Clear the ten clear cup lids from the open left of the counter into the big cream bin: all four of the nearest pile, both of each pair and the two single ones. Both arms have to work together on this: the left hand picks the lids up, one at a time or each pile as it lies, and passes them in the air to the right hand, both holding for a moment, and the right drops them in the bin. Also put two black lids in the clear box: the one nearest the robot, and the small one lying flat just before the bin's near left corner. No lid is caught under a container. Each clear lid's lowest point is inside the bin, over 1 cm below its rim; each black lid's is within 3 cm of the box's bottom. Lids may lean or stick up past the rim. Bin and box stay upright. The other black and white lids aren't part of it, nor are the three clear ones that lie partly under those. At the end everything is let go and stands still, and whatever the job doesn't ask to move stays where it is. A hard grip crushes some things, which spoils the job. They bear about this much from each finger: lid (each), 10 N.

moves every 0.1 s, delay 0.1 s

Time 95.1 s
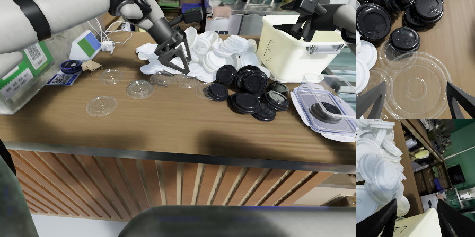C545 R571538391442521578526414543048e613561270 L509562368563577489486497401072e433519295

R478509480509484493500 L517487504497502496500
R479510481509485493500 L517486505498502496500
R479512482509485494500 L518483506499502495500
R476514482509484494500 L519484506499502496500
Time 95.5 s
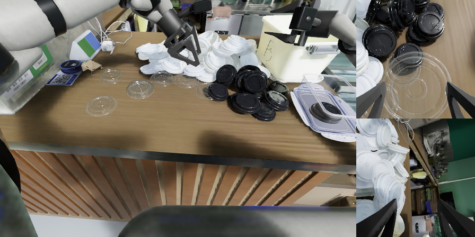C545 R561539383427518566507406533048e613563270 L516558369566574486484495401072e437520298

R476512483509484494500 L518485506499502496500
R476510484509485494500 L519485505499502496500
R475505485510485494500 L519485506499502496500
R473507487510484493500 L519486507499502496500
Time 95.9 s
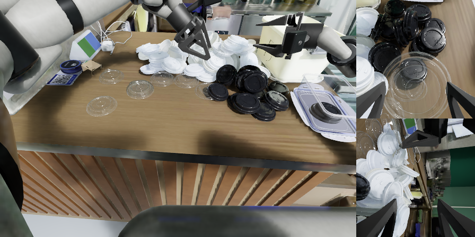C545 R552545376416518551492402520048e610564272 L523555372570570483482494402072e443521302

R472508490510484493500 L519486507499502496500
R472506497506491497500 L517487506499502496500
R474505502502497500500 L515488504499503497500
R477507504 L512489503499502497500
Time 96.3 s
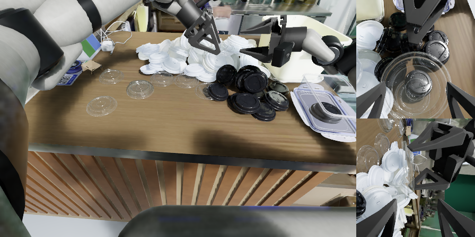C545 R542548373410520539482402508048e606565278 L530553374572566481481493402072e448523305

R484504501 L507490502
R487502502 L503491501
R488503503 L499492501
R487504503 L499492500
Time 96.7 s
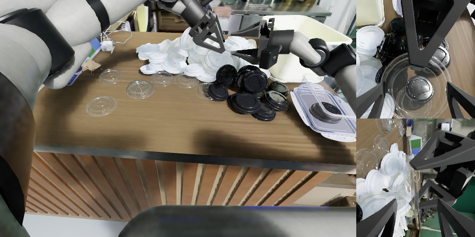C545 R536550374410519539482402508048e603568280 L533552375573565480480492402072e451523307

R489502503 L499492500
R491501503 L499492500
R491502503 L499493500
R492502504 L499496501
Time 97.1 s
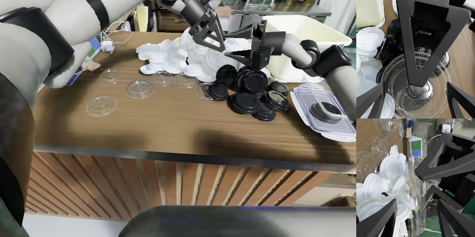C545 R533551375410519539482402508048e602569281 L533551375573565480480492402072e451523307

R492501503 L499498500
R495501503499500500482 Le501494499
R497501502499500500482 Le502493499
R499501502499500500476
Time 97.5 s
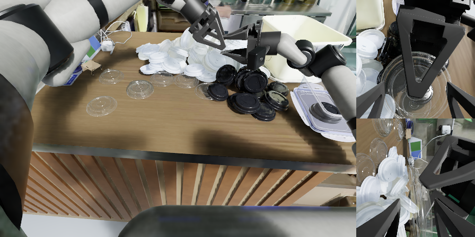C545 R530551376410519538482402507034e600569282 L533550375574564479479492403072e451522306

R499502502499500500487 L499500502
R499502502499500500487 L499501502
R498502501
R499502500
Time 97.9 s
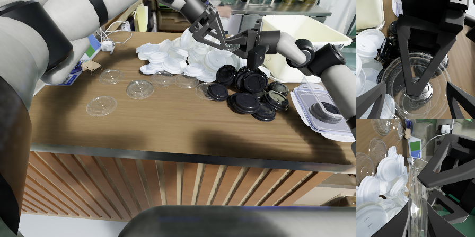C545 R530551376410519538483402507011e600569283 L532550375573565479479492403072e452521306

hold
hold
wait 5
L500499500500500500511
R500499500 L500498500500500500511
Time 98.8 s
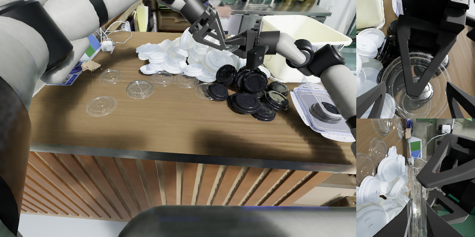C545 R530551376410519538483402508010e600569283 L532550375573565479479492402074e451521306

R507495502498505501500 L492498500500499502507
R516492504495510503500 L485498500500498503500
R522488503494511503500 L472498498500497504500
R525491505494511503500 L467501495499498504500
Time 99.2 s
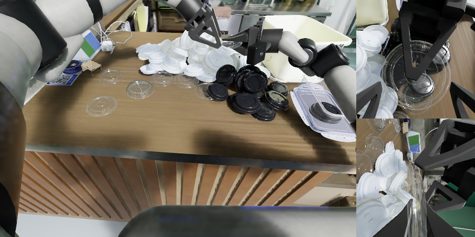C545 R533549378412518545486402513010e602569280 L528549376573566482482494402082e449519305

R525491507494511503500 L463503493499498505500
R524491507494510503500 L463505491498498505500
R524491508493510503500 L465506489498498504500
R524490509494511503500 L466506489499498504500
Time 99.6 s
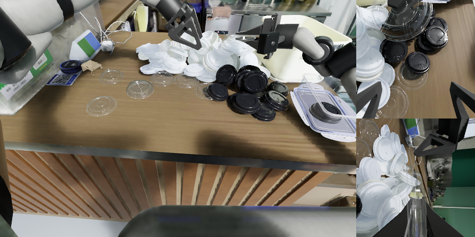C545 R543546381419519556493403524010e606569276 L514550375570571486487493401082e441517300

R523491509494511503500 L465508489499498505500
R523492509494510503500 L465508489499498504500
R523493509494510503500 L466508489499498504500
R523492510494511503500 L466509488499498504500
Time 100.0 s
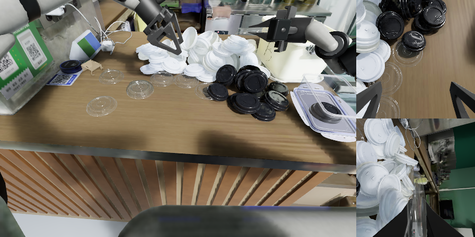C545 R552543385428521566502405532010e608567273 L500552373566574489492493401082e434515294

R522492510493511503500 L466511487498498504500
R523492510493511503500 L466510488498498504500
R523492511494510503500 L466512488498498504500
R522492511495510503500 L467513486498498504500
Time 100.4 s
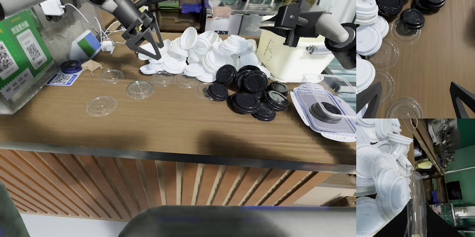C545 R562542389438525574512410541010e610566272 L487555370563578493497493400082e428513287

R522492511494510503500 L467513485498498504500
R524490512494511503500 L466514486498498504500
R525490513495511503500 L467515487498498504500
R526492513495511503500 L467517487498498505500
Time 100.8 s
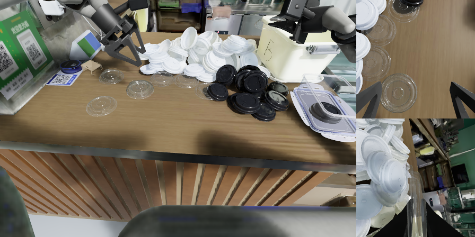C545 R570541394447529580522414546010e610564273 L473557367559581496502494400082e423511280

R525494512494511503500 L468517486498498504500
R524494512494511503500 L468517486498497504500
R524494513494511503500 L467519486498497504500
R524497513493511504500 L468520486498497504500
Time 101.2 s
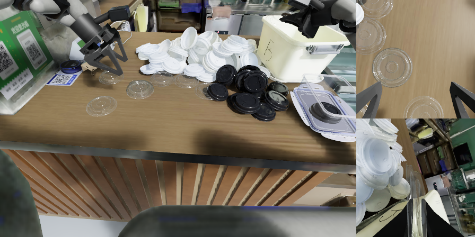C545 R580540399459534585533419549010e610561275 L460562363555584498506493400082e420510274

R524496513494511504500 L469520487498497504500
R523496513494511503500 L470521487498498505500
R522497512494510503500 L471523487499498504500
R521496511495509503500 L474523488499497504500
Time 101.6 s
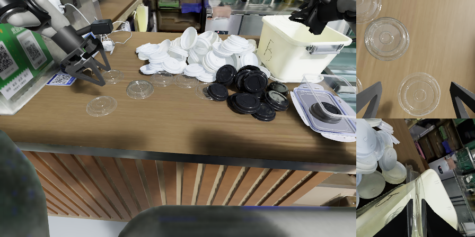C545 R590541404470541586545426550010e610556279 L448568359550587500511494401082e417510270

R515495507497507502500 L483519490498498503500
R513497507497506502500 L492518492498499502500
R513499508496507502500 L495518494499499502500
R515499508496507502500 L495521492498499503500
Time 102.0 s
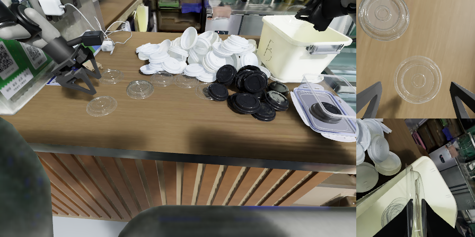C545 R596541407478545587552430550010e609553281 L441574357547588502515495401082e416510267

R507496504498504501500 L497515494
R507496503499503501500 L502511496499500500500
R508499503498503502500 L503511497500499499500
R509500504498504502500 L503513495500499499500
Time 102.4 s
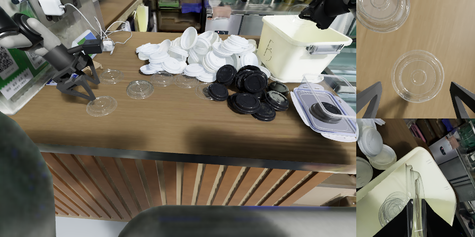C545 R600541409482548586556433549010e608551283 L440578357545589504517496402082e416511267

R507499504498504501500 L504513495499499499500
R506498504499503501500 L504512496500499499500
R507498503499503502500 L505511496500499498500
R506498502499503501500 L504511494
